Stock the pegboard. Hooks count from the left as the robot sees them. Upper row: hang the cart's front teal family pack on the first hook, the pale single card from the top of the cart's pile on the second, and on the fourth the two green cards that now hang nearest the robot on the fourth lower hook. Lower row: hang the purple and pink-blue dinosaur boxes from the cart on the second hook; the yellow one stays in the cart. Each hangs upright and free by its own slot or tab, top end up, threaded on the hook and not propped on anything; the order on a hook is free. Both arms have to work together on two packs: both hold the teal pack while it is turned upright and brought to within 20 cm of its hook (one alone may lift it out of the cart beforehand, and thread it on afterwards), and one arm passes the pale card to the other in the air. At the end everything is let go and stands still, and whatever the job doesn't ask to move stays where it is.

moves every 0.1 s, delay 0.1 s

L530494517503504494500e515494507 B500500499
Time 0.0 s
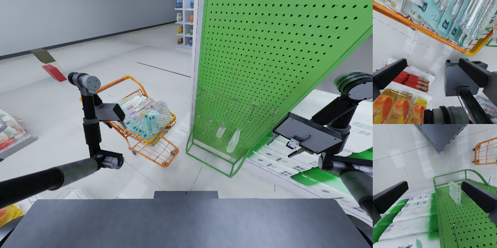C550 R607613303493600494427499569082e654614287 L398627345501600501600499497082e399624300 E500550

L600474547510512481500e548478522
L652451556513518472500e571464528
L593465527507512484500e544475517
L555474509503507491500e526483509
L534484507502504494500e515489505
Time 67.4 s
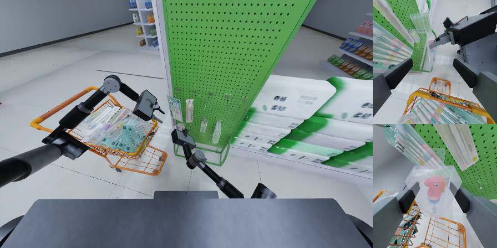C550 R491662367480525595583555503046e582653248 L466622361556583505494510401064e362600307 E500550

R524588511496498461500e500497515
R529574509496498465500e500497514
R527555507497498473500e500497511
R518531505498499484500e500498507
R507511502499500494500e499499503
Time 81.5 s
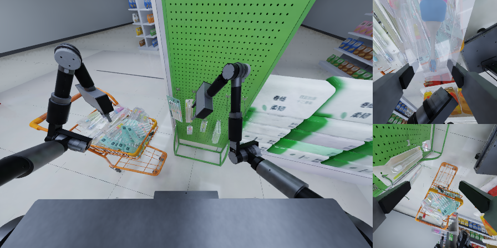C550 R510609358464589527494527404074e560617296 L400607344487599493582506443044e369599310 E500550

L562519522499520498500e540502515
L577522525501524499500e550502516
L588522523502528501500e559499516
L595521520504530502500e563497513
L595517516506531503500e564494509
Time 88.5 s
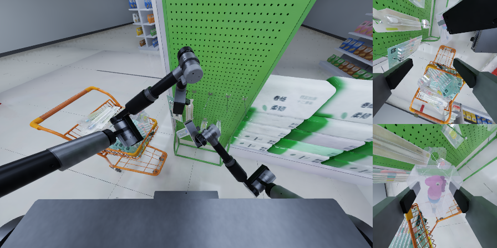C550 R508650358487570571547567443044e583646269 L490602356484595527494526404063e433584319 E500550

R499502499
R499501499
R498502499
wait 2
R500506504501500498500e500501499
R501520514505498490500e500502495
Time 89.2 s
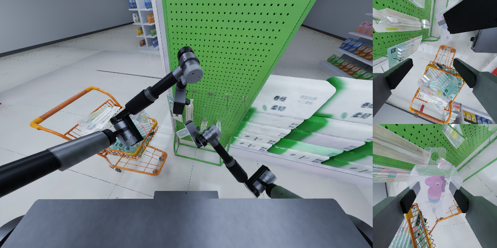C550 R508651359488569571548567443044e583647268 L490602356484595527494526404063e433584319 E500550

R503538524510493480500e500505490
R503552528513489472500e501506486
R501561524514485466500e500507485
R496563517515480462500e500507484
R493562508514478461500e500506484
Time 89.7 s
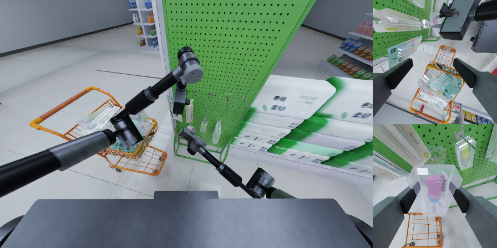C550 R508676374501549587589539477044e583649263 L490602356484595527494526404063e433584319 E500550

R490558499511478464500e500505486
R489548494508480472500e500504489
R493530493504488483500e500503493
R498512496501496494500e499501498
R499502499
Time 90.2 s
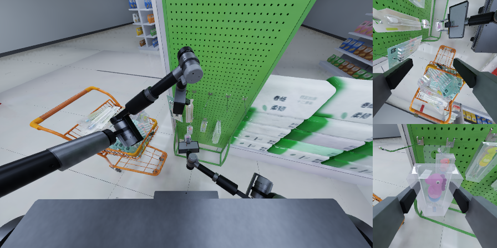C550 R504697371495539592600498506044e583651257 L490602356484595527494526404063e433584319 E500550

hold
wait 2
R501500506e498498504
R503500517e498496511
R504500519e497495512
R502499510e498498506
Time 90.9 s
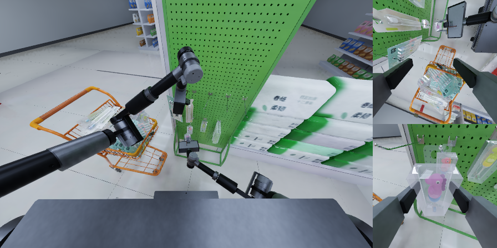C550 R505697376494538592600498507044e583651259 L490602356484595527494526404063e433584319 E500550

hold
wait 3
R501500501e500500501
R502499503e500499502
R502499503e500499502
R501500502e500500501
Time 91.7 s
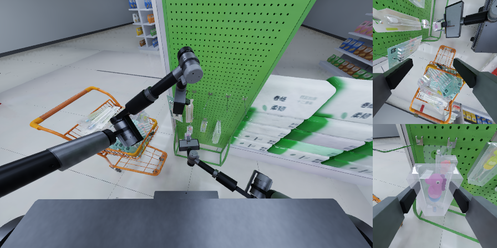C550 R505697378494538592600498507044e583650260 L490602356484595527494526404063e433584319 E500550

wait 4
R501500501
R501499502
R500499502
R501500502
R501500503e495501495
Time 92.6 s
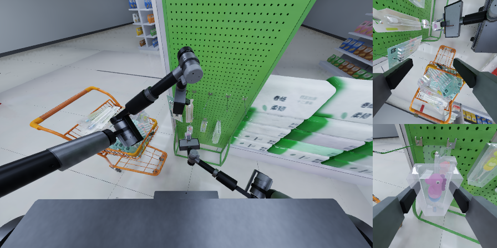C550 R506697378494538592600498507044e583650261 L490602356484595527494526404063e433584319 E500550

R501500503e495501494
R502501501
R501500502
R501500502
R501500502
R501501502
R501501502
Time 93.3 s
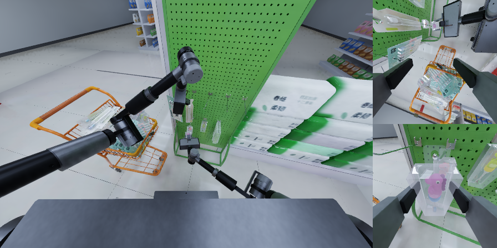C550 R506697380494538592600498507044e582650260 L490602356484595527494526404063e433584319 E500550

R501501502
R501500503
R501501503
R501501502
R501501502
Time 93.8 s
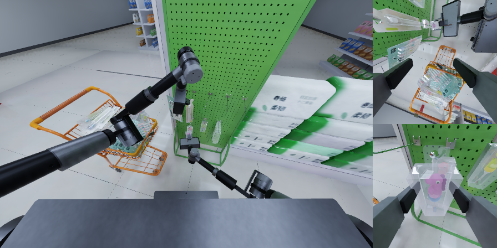C550 R507697381494538592600497507044e582650261 L490602356484595527494526404063e433584319 E500550

R500501502
hold
hold
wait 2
R501502502
R502503505
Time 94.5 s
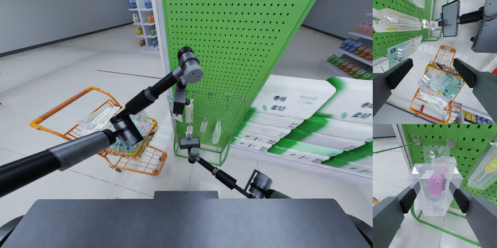C550 R507698382494538592600497507044e582649262 L490602356484595527494526404063e433584319 E500550

R502504506
R502505507
R502503508
R502501508
R501501504
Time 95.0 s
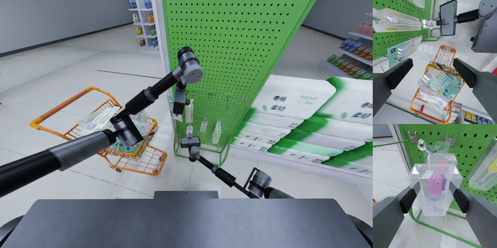C550 R508700386494538592600497507044e581649263 L490602356484595527494526404063e433584319 E500550

R501502501
R500502500500500500522
R500500500500500500522
R500500500500500500505
hold
